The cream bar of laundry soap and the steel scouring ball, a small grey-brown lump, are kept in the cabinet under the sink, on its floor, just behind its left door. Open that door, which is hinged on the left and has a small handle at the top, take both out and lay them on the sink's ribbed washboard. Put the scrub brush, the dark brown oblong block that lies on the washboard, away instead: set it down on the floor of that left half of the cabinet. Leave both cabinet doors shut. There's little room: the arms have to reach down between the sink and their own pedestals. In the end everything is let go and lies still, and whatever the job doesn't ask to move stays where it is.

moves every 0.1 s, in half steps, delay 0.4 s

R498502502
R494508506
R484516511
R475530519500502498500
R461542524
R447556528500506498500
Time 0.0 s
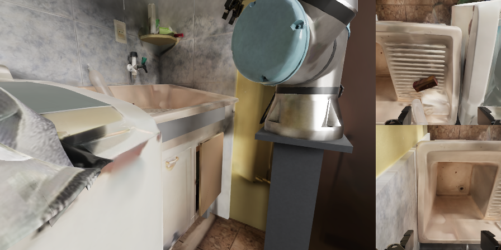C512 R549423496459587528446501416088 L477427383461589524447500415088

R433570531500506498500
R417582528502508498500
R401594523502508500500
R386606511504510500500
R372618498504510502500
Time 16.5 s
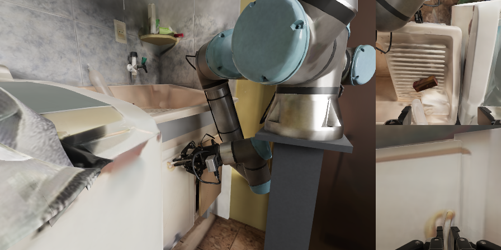C512 R488569405411529534473404510013 L477427383461589524447500415088

R500500500
R500500500
hold
hold
hold
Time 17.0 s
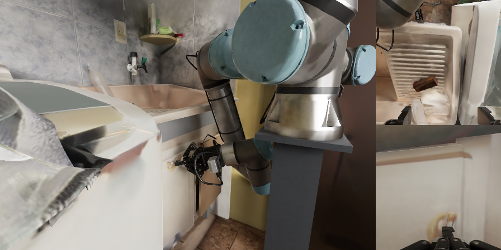C512 R489570403411530534472405510000 L477427383461589524447500415088

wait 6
R500500500500500500528
R500500500500500500528
R500500500500500500528
R500500500500500500528
R500500500500500500516
hold
hold
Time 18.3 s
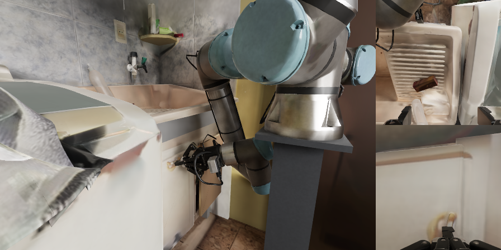C512 R489570404411530534472405510006 L477427383461589524447500415088

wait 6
R498500502
R496500504
R494500508
R492500508
R492498508
R494498508500500502500
R494498506
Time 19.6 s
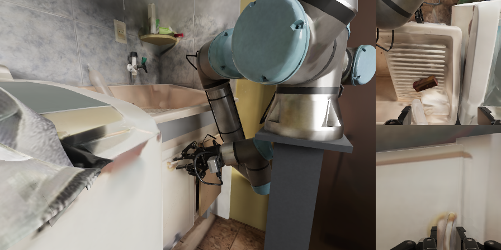C512 R489570404411530534472405510028 L477427383461589524447500415088

R494498506
R494500506
R496502506
R496504504
R494504504
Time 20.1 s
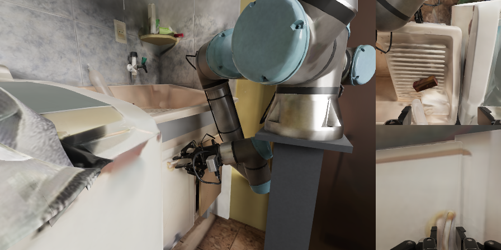C512 R488569405411530534472404510028 L477427383461589524447500415088

R494504504
R494506504
R494506504
R494506502
R496506502
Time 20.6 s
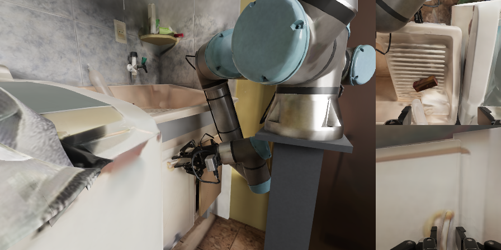C512 R487569406410529534473404510028 L477427383461589524447500415088

R498506502
R498506502
R500506500500502500471
R500506500500502500471
R502506500500502500471
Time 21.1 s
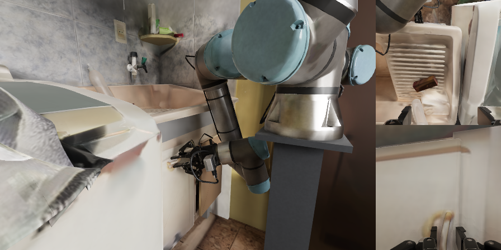C512 R486569406410529534473404510028 L477427383461589524447500415088

R502506500
R504510500502500496477
R504504500502500496477
R504504500502500496477
R504504500
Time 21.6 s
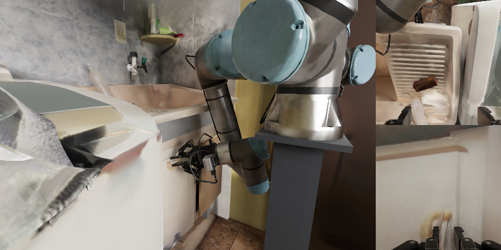C512 R485569406410528534474404511024 L477427383461589524447500415088

R502504500
R502504500
R502504500
R502504500
R502504500
R502504500
R502504500
R502504500
R502504500
R502504500
R502504500
R506504496
R510504494
R512504491
R512504489
R512504489
R512504489
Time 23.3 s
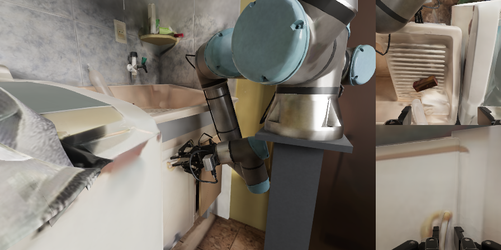C512 R486569406411529534473404510024 L477427383461589524447500415088

R512504489
R510504490
R510504492
R508504494
R508504494
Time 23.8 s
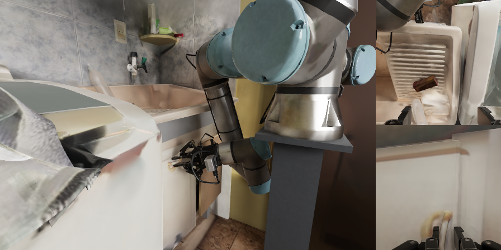C512 R487569405411529535473404510023 L477427383461589524447500415088

R508504494
R508504492
R508504492
R508504492
R508504492
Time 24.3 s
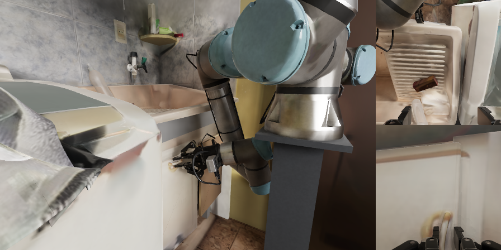C512 R488569404411529535473404510023 L477427383461589524447500415088

R508504492
R508504492
R508504492
R508504492
R506504494
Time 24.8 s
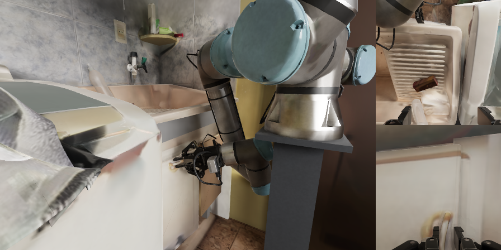C512 R489569403411529535473404510023 L477427383461589524447500415088

R504504496
R504504496
R502504498
R502504498
R502504498
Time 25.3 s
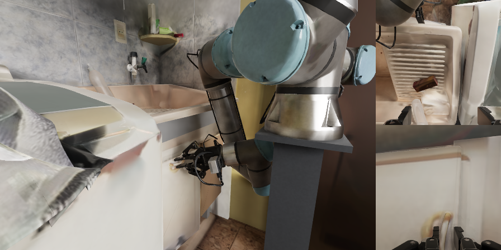C512 R489569402411529535473404510023 L477427383461589524447500415088

R502504498
R502504498
R502504498500498500514
R502504498500498500509
R502504498500498500509
R502504498500500500509
R502502500500500500507
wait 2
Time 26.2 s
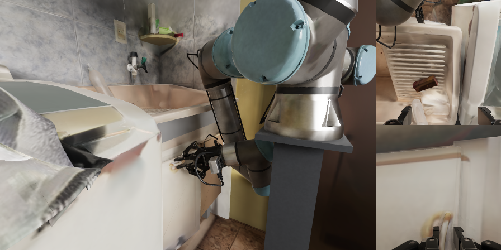C512 R490569402411529534473404510024 L477427383461589524447500415088

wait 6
R510500506504494496500
R521502511510488492500
R529502519515482487500
R529502519515482487500
R533500518517482483496
R535496520519482481500
